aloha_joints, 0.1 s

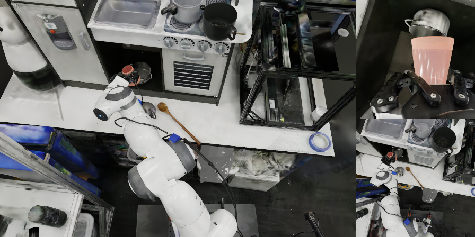R joints 41 35 -13 -88 -90 143 98, 778 334 230, 91 -23 -35, 13 95 -28, 63. Camera -42 100 1296, 46 0 -89, -1 -100 0
[0.715, 0.606, -0.235, -1.542, -1.563, 2.503, 1.707, 0.72]

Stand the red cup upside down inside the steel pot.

[0.671, 0.744, -0.265, -1.378, -1.585, 2.514, 1.982, 0.60]
